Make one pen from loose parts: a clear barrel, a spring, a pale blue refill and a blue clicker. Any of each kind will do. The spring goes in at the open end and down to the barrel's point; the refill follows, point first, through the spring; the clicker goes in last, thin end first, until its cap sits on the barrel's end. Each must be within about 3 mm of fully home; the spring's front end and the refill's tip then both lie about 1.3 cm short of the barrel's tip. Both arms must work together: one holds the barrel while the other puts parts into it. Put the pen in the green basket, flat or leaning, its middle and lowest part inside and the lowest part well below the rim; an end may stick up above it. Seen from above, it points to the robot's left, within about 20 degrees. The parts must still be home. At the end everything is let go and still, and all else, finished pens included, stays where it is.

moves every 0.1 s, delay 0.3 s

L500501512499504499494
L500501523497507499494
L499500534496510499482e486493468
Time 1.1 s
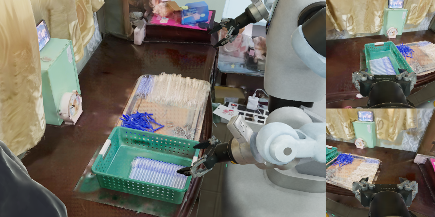C540 R546702599419558492493504600104e686664563 L515709443432563537547498588104e654666423

L499500538496512499485e480493462
L502502540496513498490
L501501525498508499500
L499499526498508499487
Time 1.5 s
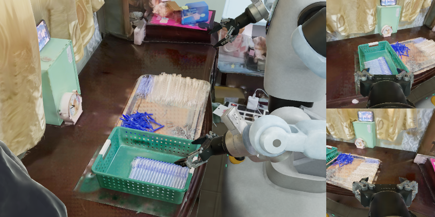C540 R546702599419558492493504600104e686664563 L514710452437566541556501583091e650665415

L500502532496510498487e459477443
L501501539496512499491e437458424
L505504525497509499500
L505504525497509498487
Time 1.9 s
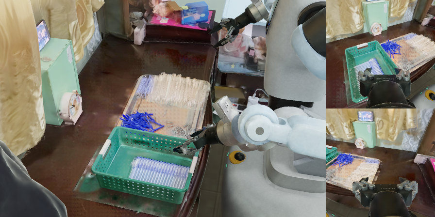C540 R546702599419558492493504600104e686664563 L514710463444570545566503575078e640663403

L502503532496510498487e427471461
L500502537495513499491e410466463
L502502523497509499500
L500502522497508499486
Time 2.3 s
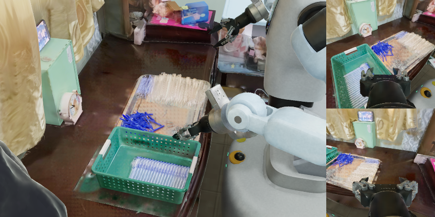C540 R546702599419558492493504600104e686664563 L514711475452573549575505566065e619652382

L500503531496510498487e427482495
L497501535495512499491e416479501
L496500521496508501500
L497501524496508500487e446487510
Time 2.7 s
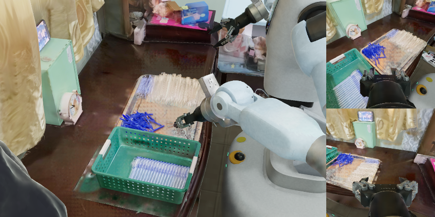C540 R546702599419558492493504600104e686664563 L515712487461576552584505555052e592643373

L498502531496510499487
L497502537494513499491e421476526
L496502527495510500500e438478522
L495502529494512500486e434473529
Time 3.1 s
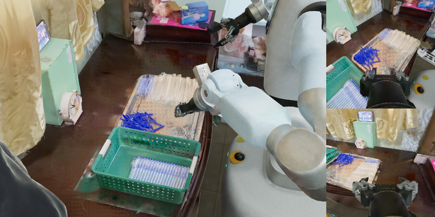C540 R546702599419558492493504600104e686664563 L514712497469579553589506544040e568637375

L494502534494513500487e432471537
L493501536494512500491
L494501520496507501500
L495501520497507500494
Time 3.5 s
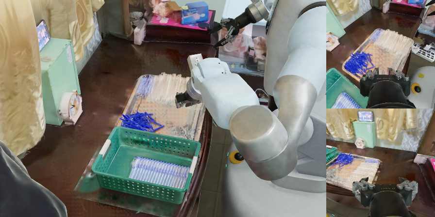C540 R546702599419558492493504600104e686664563 L515713509479582552595505531027e546631383

L499503529496510498494e462478539
L497502536495512499500e457474549
L494501520497507501500
L495502521497506500500
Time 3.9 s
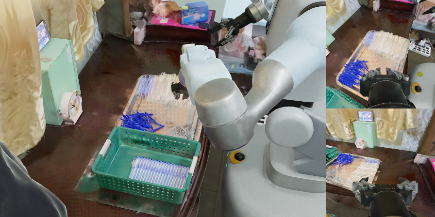C540 R546702599419558492493504600104e686664563 L513714520487586550598505517018e529625397

L500504529496509498500e475483543
L498501538496512499500e473477554
L494501521497507500500
L494502521497505500500
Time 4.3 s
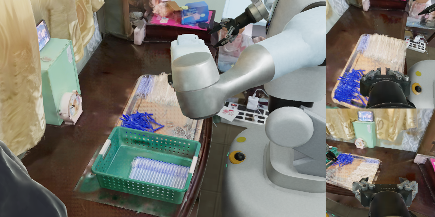C540 R546702599419558492493504600104e686664563 L513714532494588547600504504016e517618412

L498505528497507499500e487484544
L498503537497508499500e486481554
L494502521497504500500
L496506521
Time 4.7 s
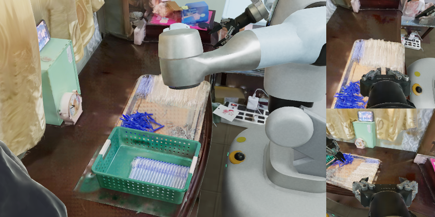C540 R546702599419558492493504600104e686664563 L513715543502590543600502492016e509612428

L500512527e496497536
L503513532e496495541
L498509520
L498510515
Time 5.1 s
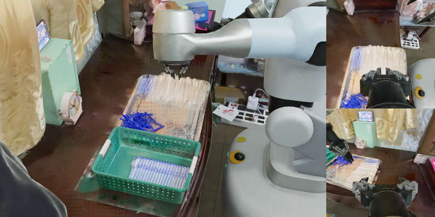C540 R546702599419558492493504600104e686664563 L512717555505591541599501487016e506608443

L501512514e500495524
L503511514e501491525
L498509509
L498507508
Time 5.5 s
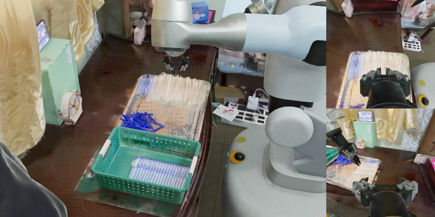C540 R546702599419558492493504600104e686664563 L513721564505591541599501487016e505608455

L501506507
L502506506e501495512
L501505506e502494512
L498504504
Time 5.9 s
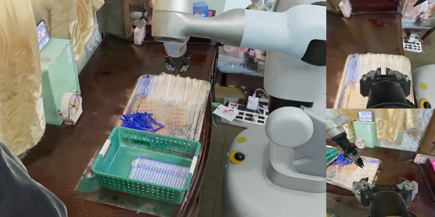C540 R546702599419558492493504600104e686664563 L513724568504591541599501487016e505607462

L498504504
L500504504
L501503503
hold
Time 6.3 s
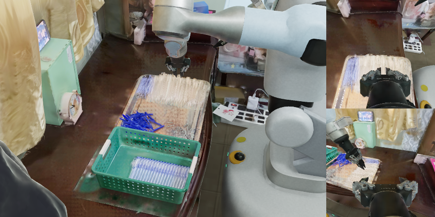C540 R546702599419558492493504600104e686664563 L513726570505591541599501487016e505606465

hold
hold
hold
L501503500
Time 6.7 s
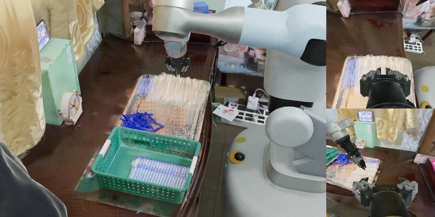C540 R546702599419558492493504600104e686664563 L513726571504591541599501487016e505607466

L501505500
L501507500
L500507500
L500505500
L499504500
L499505500
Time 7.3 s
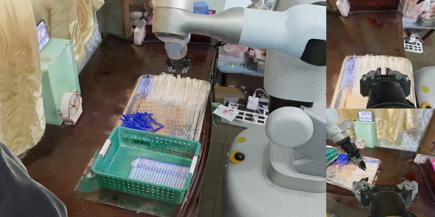C540 R546702599419558492493504600104e686664563 L514728571505591541599501487016e505608467

L500504499
L501504500
L500505500
L500505500
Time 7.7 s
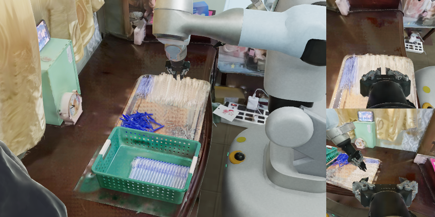C540 R546702599419558492493504600104e686664563 L514730571504591541599501487016e505609467

L500505500
L500505500
L500504500
L499504500
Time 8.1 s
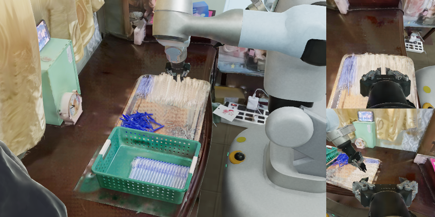C540 R546702599419558492493504600104e686664563 L514732571505591541599501487016e505611468

L499504500
L500505500
L500504500
L500504500
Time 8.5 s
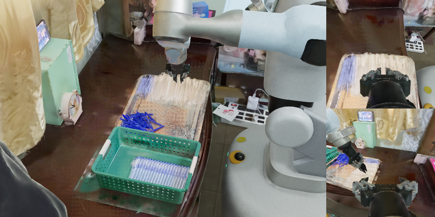C540 R546702599419558492493504600104e686664563 L514734571505591541599501487016e505612468

L500504500
L500505500
L500500500
hold
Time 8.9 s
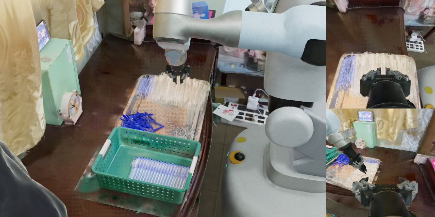C540 R546702599419558492493504600104e686664563 L514735571505591541599501487016e505613468

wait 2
L500499500
L500498500
L500499499500500500485
L500499500500500500485
L500498499500500500490
L500499500500500500493
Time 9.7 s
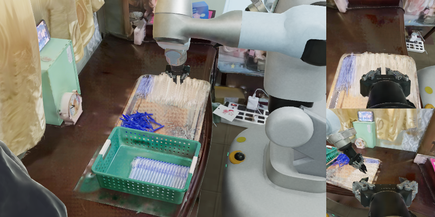C540 R546702599419558492493504600104e686664563 L514735571505591541599501487014e505612469

L500498500500500500493
L500498500500500500493
L500494499
L500489499
L498476496
L498465494
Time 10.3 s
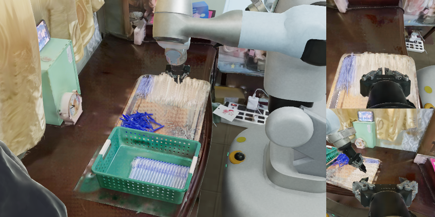C540 R546702599419558492493504600104e686664563 L514734570505591541599501487009e505611468

L499475497
L501490500
L502500500
hold
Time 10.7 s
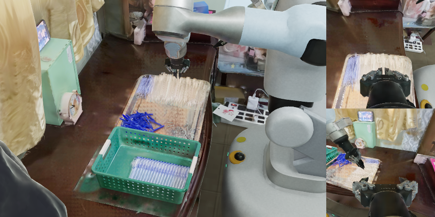C540 R546702599419558492493504600104e686664563 L513725569504591541599501487009e505606465

hold
R498500497502496500500 L498490494
R495501493504493500500 L494480489
R493502490505490500493e504487531 L489471486503498500493
R492502487506488500493e503486537 L489468485507496500493
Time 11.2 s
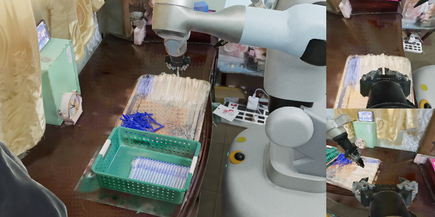C540 R546702599419557492492504600104e686664564 L513723568504591541599501487009e506604463

R495504489506489499494 L492473486507495499493
R494504489506488499493 L492476484509494499493e506485464
R492504487507486499494 L488474481513492499493e508489454
R493502490505490500500 L488483480509493500493
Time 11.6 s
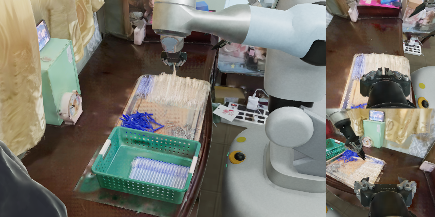C540 R543702595420558485478496597098e687661574 L509713562503589546600501491009e506599452

R493502490505490500494 L490488479509493499493
R492503488507487500495e490493533 L488485477512492499493
R492501490505489500500e491493529 L487490478509493499493
R493503490505489500494 L490493478509493499493
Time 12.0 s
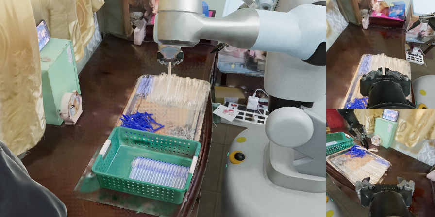C540 R541703591424560477462488592092e685659585 L505705556499581559600501501009e509596436

R492503488507487500494 L486490475512492499493
R493502490506490500500 L487496476509493499493e517519460
R493502490505490500493 L489496478509493499493e519521463
R492503487506487500495 L486490476513491498493
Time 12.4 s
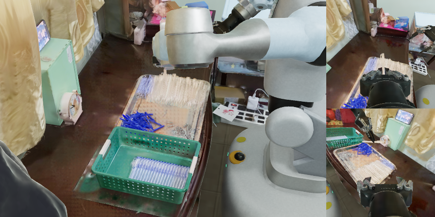C540 R538704587428562469447480583085e681656596 L499700547492570571599499512009e514599419

R493502491506489500500 L487493478510493498493
R493503490506489500494 L488495478509493499493
R492504488507487500494 L485492475512492499493
R493502490505490500500 L487497476509493499493
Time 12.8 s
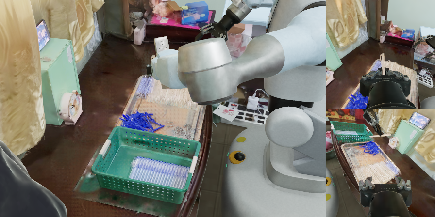C540 R535705582434565463435474571079e675655607 L493697538484559579597495523009e523606403

R494503490505490500494 L486497477509493499493e522516478
R493504488507487500495 L483492474512491499493e525518476
R493502491506489500500 L484495476509492499493
R493503491506489500494 L486495478509493499493
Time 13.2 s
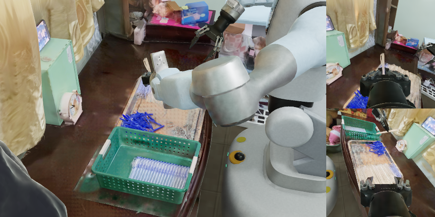C540 R532706578440568459425468558073e667652616 L488695529477547585594490531009e531611393

R493505488507487499494 L482490475513492499493
R494503491506490500500 L484496476509493499493
R493503491506490500494 L484496476509492499493
R493504488506487500494 L482490474512491499493
